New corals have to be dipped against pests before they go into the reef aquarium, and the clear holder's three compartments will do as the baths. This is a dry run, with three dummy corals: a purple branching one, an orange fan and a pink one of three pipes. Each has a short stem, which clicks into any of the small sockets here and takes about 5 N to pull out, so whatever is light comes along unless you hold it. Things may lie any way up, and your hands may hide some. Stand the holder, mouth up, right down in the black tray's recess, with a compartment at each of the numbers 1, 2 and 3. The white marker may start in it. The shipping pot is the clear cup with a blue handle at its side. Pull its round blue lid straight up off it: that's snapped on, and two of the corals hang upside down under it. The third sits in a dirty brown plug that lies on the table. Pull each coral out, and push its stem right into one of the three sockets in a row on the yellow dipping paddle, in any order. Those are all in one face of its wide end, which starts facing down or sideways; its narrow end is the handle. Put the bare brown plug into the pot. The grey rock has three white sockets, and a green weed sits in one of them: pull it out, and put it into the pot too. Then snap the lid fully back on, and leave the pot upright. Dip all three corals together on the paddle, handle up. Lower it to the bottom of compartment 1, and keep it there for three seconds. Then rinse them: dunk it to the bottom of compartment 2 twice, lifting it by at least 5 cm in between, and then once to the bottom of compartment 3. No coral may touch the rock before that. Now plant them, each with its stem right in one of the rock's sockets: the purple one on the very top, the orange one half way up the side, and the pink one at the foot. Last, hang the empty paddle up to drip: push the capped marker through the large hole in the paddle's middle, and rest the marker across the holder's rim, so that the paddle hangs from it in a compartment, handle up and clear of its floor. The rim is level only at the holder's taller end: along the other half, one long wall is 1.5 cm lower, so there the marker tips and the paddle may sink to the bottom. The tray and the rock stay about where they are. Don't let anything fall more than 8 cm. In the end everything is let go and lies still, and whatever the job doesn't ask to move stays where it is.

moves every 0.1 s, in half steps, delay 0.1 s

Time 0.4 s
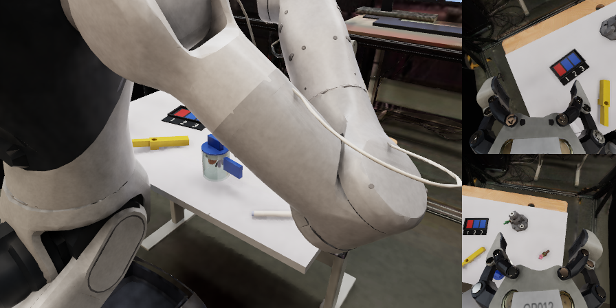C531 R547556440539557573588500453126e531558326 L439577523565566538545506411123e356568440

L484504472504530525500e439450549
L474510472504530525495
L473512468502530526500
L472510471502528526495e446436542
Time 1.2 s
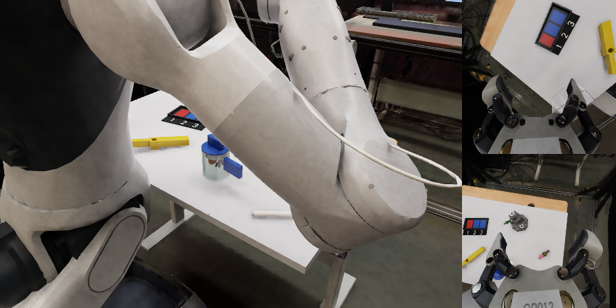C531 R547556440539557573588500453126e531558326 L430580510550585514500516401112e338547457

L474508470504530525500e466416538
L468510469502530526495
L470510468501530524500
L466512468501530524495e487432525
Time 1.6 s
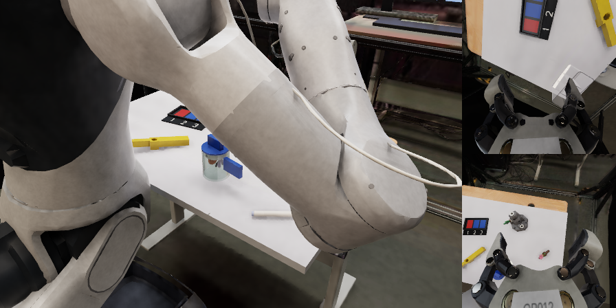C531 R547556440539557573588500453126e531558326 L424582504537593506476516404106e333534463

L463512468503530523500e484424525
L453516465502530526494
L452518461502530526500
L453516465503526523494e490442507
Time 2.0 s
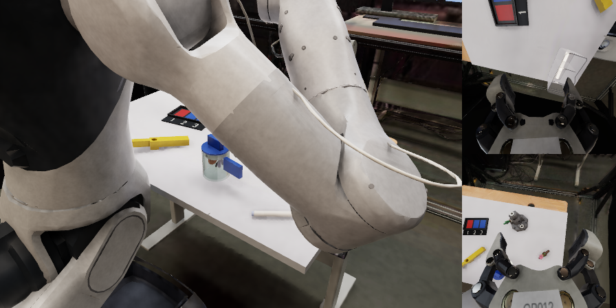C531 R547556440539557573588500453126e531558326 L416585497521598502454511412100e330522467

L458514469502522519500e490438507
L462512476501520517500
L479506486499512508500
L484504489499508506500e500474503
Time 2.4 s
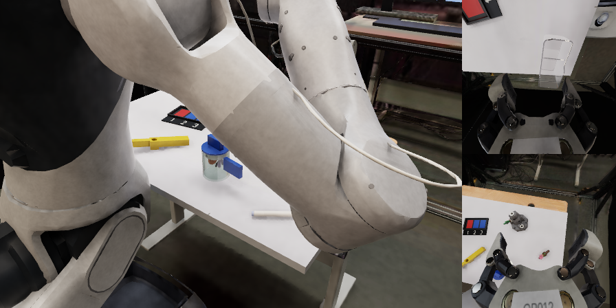C531 R547556440539557573588500453126e531558326 L408587492509600500441506420095e329514468

L481506489500508507500
L480506487502510509500
L486504488500508507500
L487504490499508506500
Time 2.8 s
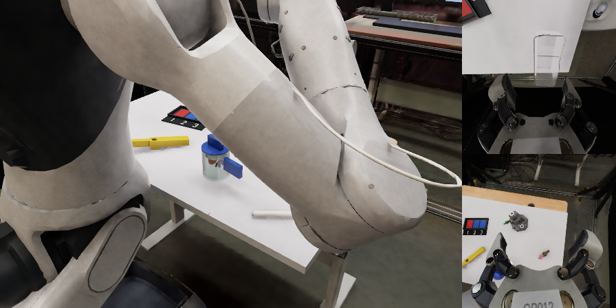C531 R547556440539557573588500453126e531558326 L405588490505600500436503423095e329510468

L488504491501506504500e500484503
L485504491501506504500
L487504490499506506500
L492502493501504504500
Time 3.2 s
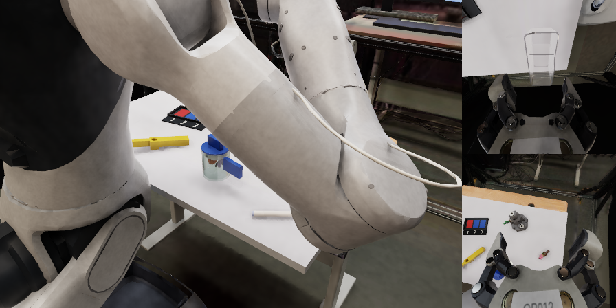C531 R547556440539557573588500453126e531558326 L402589489501600501433501426095e329508468

hold
hold
hold
hold
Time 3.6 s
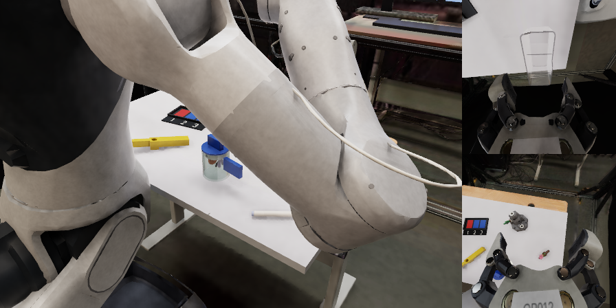C531 R547556440539557573588500453126e531558326 L402589488500600501432501427095e329508468

L500522497
L502540493
L502532486
L501528492
L500530497
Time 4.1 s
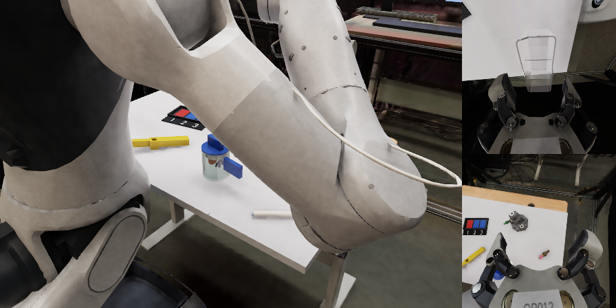C531 R547556440539557573588500453126e531558326 L402594487500600502432501427095e329512468

L501532494
L501518494e505500506
L500514497e505494506
L498514501
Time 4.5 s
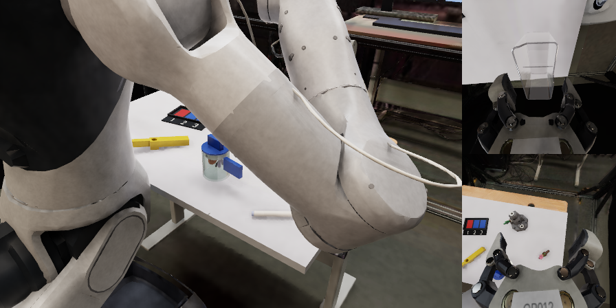C531 R547556440539557573588500453126e531558326 L403599486500600501432501427095e329515468

L499516498
L500516497
L500516497
L500516497
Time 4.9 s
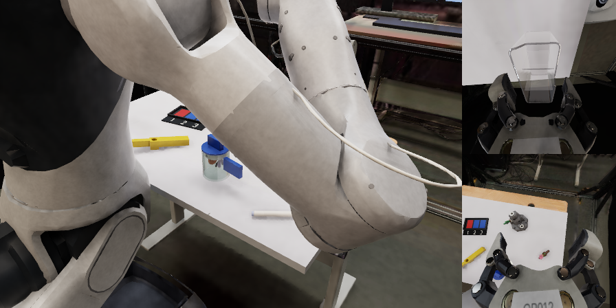C531 R547556440539557573588500453126e531558326 L402602487500600502432501427095e330516468

L500512497
L499506498497500500460e505492506
L500502500497500500460e503490508
L498500504500498500460
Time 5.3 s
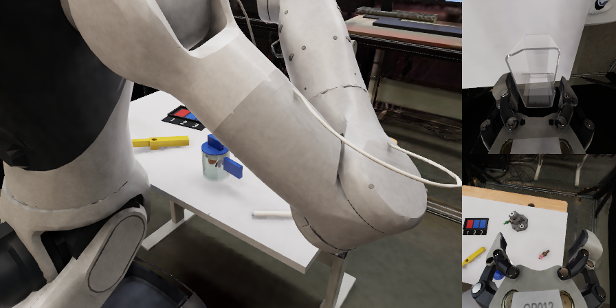C531 R547556440539557573588500453126e531558326 L403604486500600500432500427074e330516468

L501500502500498500460
L500500500500500500460
L500500500500500500460
hold
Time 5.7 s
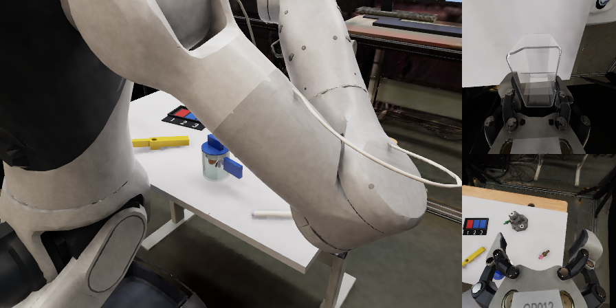C531 R547556440539557573588500453126e531558326 L402604487500600500432500427066e331516469

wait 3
L517464499500498500490
L536426498500494500490
L565438503503492498490
L578472506503490498490
L583490499499488496490e562546538
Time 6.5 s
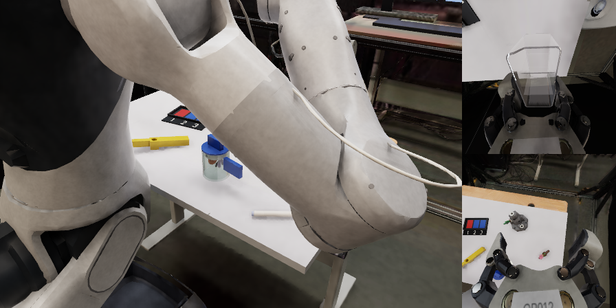C531 R547556440539557573588500453126e531558326 L410594486498600500436499423066e334519472

L557494502500492497490e542510531
L550494512502494499490
L562496518500494500490
L576494523500494500490
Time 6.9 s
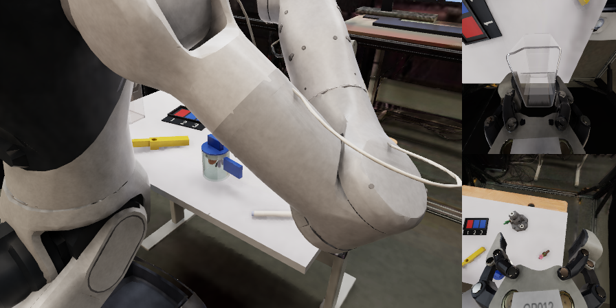C531 R547556440539557573588500453126e531558326 L422593487500600500442499419066e344524478

L550494519
L547496522502496499490
L558498526502494499490
L572496531500494500490
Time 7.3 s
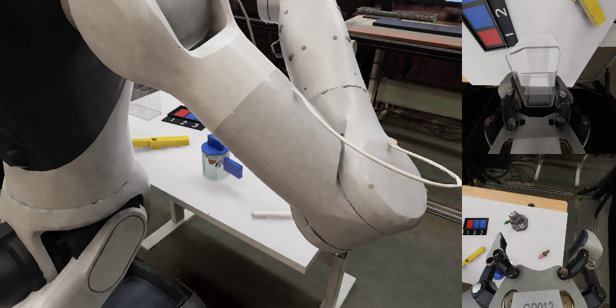C531 R547556440539557573588500453126e531558326 L433593491500600500445500417066e355524484

L547496522e549482521
L547496525502496499490
L558496529502494499490
L572494531500494500490
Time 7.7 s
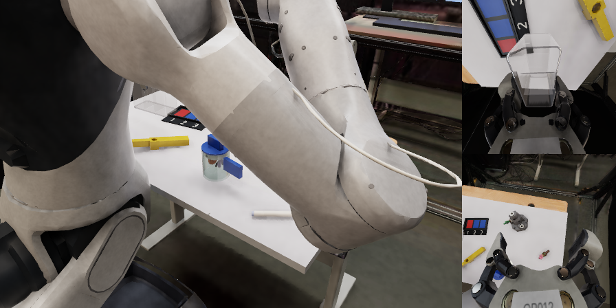C531 R547556440539557573588500453126e531558326 L442592495500600500447500415066e365522488

L549496521e551476514
L547496522502496499490e550470512
L553496530503494500490
L561496526500494500490
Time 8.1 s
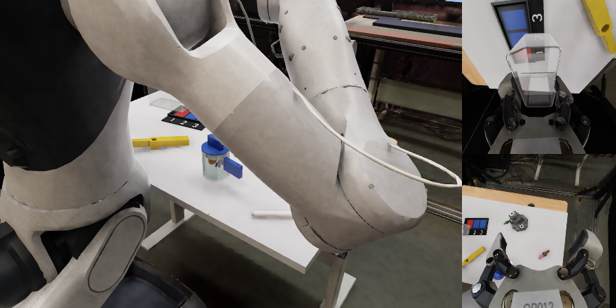C531 R547556440539557573588500453126e531558326 L455592500500600500451500413066e378520490

L549496521
L533508517500496500490e540476502
L524518512e531472504
L515520513
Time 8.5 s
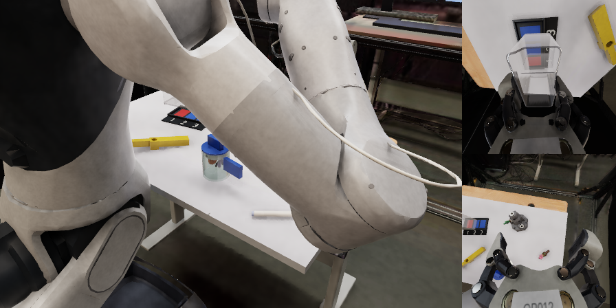C531 R547556440539557573588500453126e531558326 L464593503500600499453499412066e387518491

L515516509
L514512505
L511512504500498500490e518478501
L510512503e518472501
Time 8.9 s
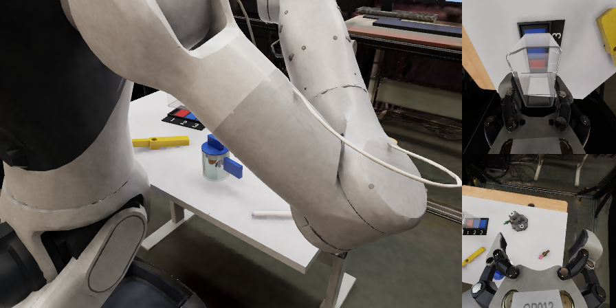C531 R547556440539557573588500453126e531558326 L466596505500600499454499411066e391517491

L507508510
L510510507
L508506504
L503502500e506486501
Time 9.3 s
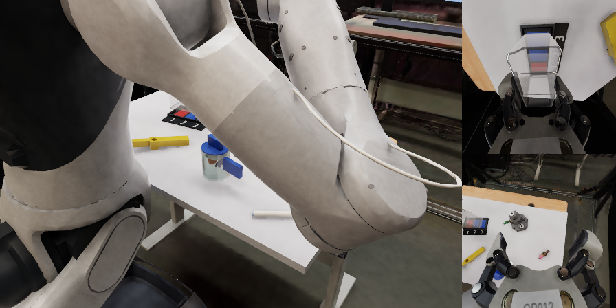C531 R547556440539557573588500453126e531558326 L468598506500600500454500411066e394514491

Le504486502
hold
hold
hold
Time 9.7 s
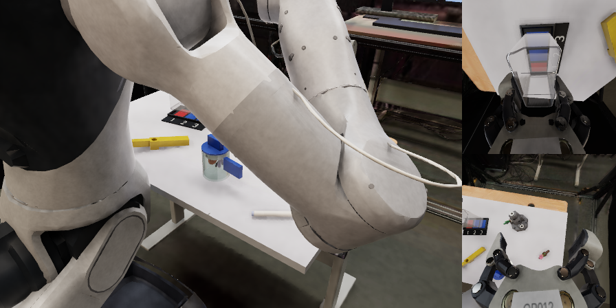C531 R547556440539557573588500453126e531558326 L468598506499600500454499411066e395513491

L504500499
hold
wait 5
L500506500
L500510500502498499490
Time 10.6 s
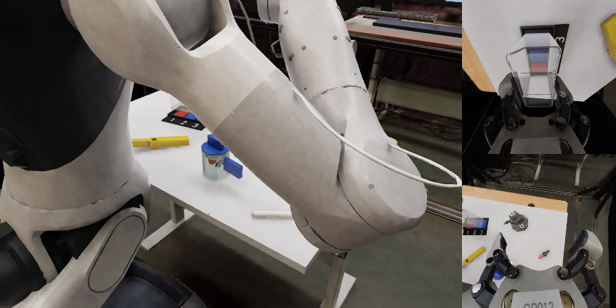C531 R547556440539557573588500453126e531558326 L468598506500600500454500411066e395513491

L499510498
L499510496
L499514498e507494500
L499510498e507490500
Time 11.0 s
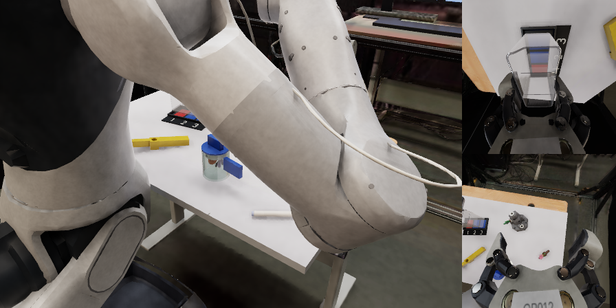C531 R547556440539557573588500453126e531558326 L469600506500600500455501411066e395513491

L497508502
L500510503
L500510500
L497514500
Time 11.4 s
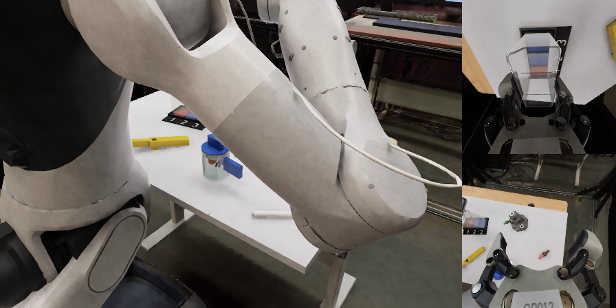C531 R547556440539557573588500453126e531558326 L469602506500600501455501411066e396512490

L499514498
L499510498
L500500500
hold
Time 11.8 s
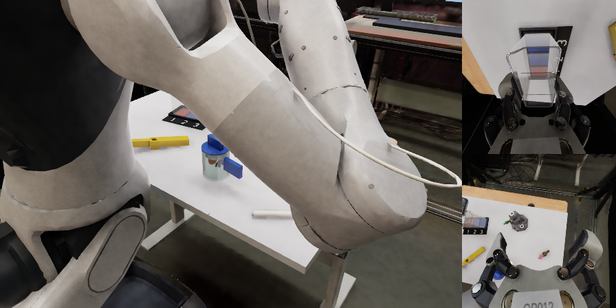C531 R547556440539557573588500453126e531558326 L469603506501600501455501411066e397513490

hold
hold
L500502500500500500527
L500500500500500500527
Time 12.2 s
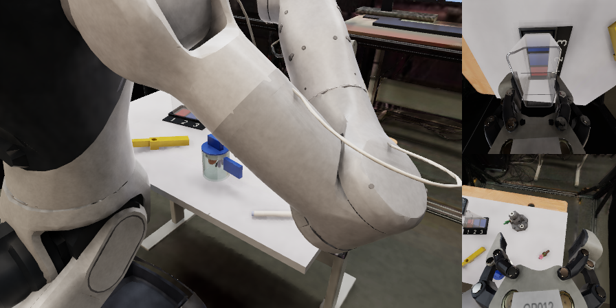C531 R547556440539557573588500453126e531558326 L469603506500600501455501411067e397513490

L500500500500500500524
L500500500500500500507
hold
hold
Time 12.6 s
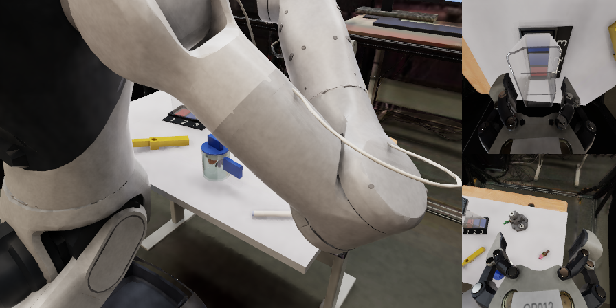C531 R547556440539557573588500453126e531558326 L469603506500600501455501411092e397513490

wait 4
L499470498
L499440498
L501420492502496496500
L498422481501490494500
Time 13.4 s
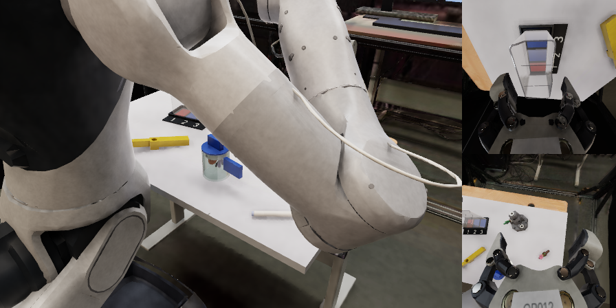C531 R547556440539557573588500453126e531558326 L468598506499600500455500411092e396510491

L491454456500480493490
L487482437500472490490
L486498443498480494493e470482503
L486504443497482492490e473484501
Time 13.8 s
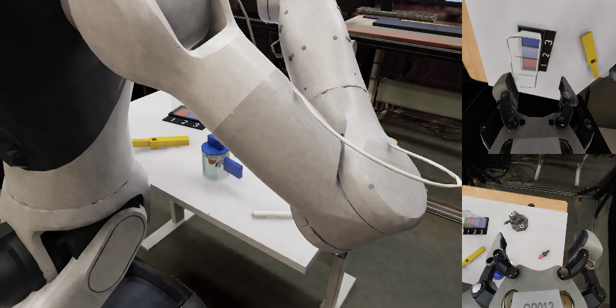C531 R547556440539557573588500453126e531558326 L467588497505600501471502404083e388506492

L482508441501474492491
L482510443498480494494
L483518442498482494490
L485528441498474491491
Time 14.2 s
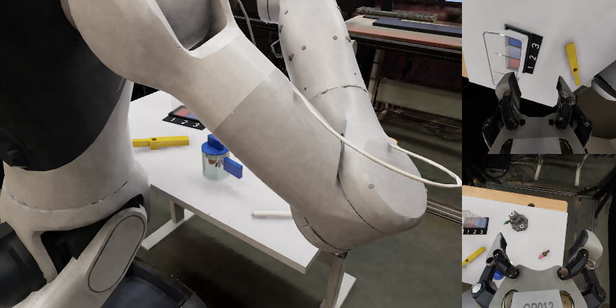C531 R547556440539557573588500453126e531558326 L464589486510599502487503401073e383505492

L482530441497478492494
L482536443498480494490
L483542445498478494491
L482546441496480495494
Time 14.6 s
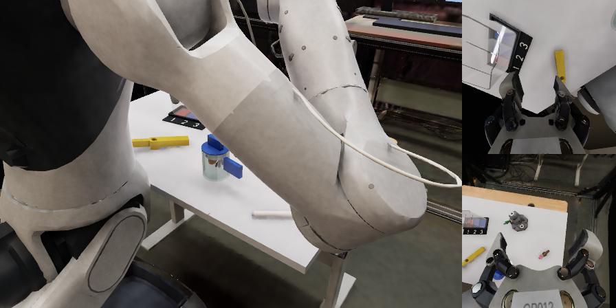C531 R547556440539557573588500453126e531558326 L462595476515599504505503400061e379508492

L486530463498488497500
L488524469498490497490
L492522473499488496491
L490524470499490498494
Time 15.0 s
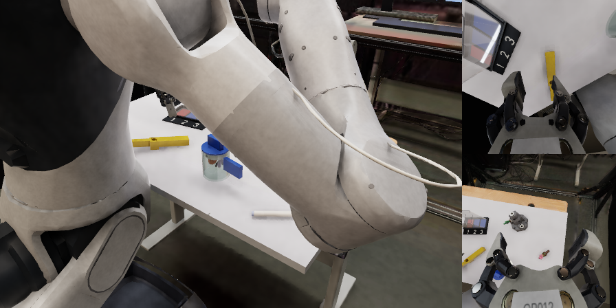C531 R547556440539557573588500453126e531558326 L460602469518598504516501401052e378513492

L493520475499492498500
L496516478499494498500
L495514484499494498500
L496512485
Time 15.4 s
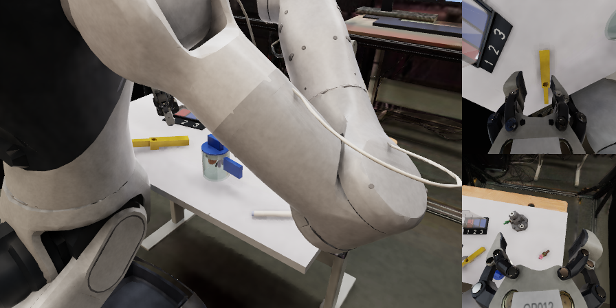C531 R547556440539557573588500453126e531558326 L459605464519598505523501403049e378516491

L496510485500496497500
L496510485500496497500
L495512486499496498500
L497508492
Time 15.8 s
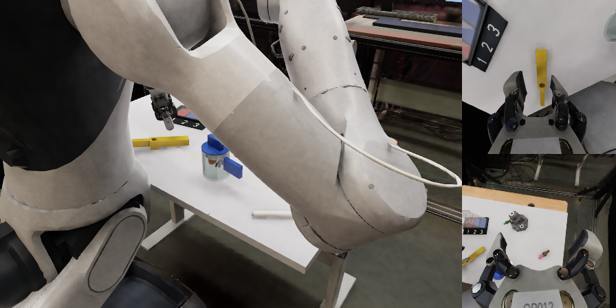C531 R547556440539557573588500453126e531558326 L458607462520598506526500403049e378518491

L498502494
Le498510497
Le498510497
hold
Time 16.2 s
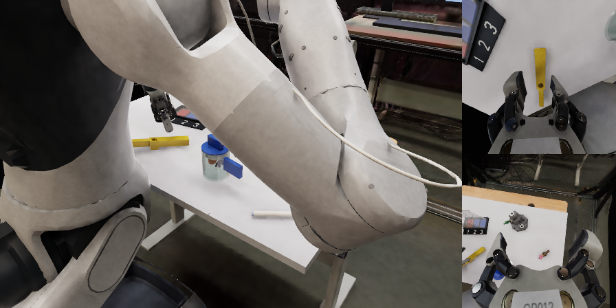C531 R547556440539557573588500453126e531558326 L458608461520598506526500404049e378519491

hold
hold
L506516498
L509530495500498500500
L509534495
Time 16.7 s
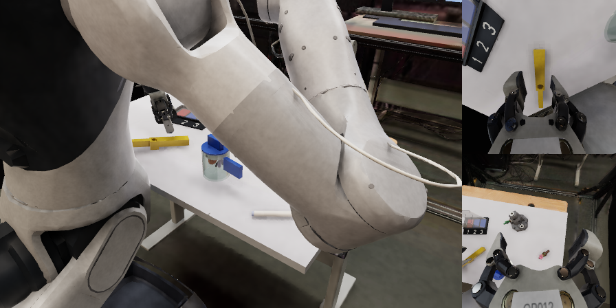C531 R547556440539557573588500453126e531558326 L458609461521598506527500404049e378520490

L503524498
L503520500
L503518500
L503518500
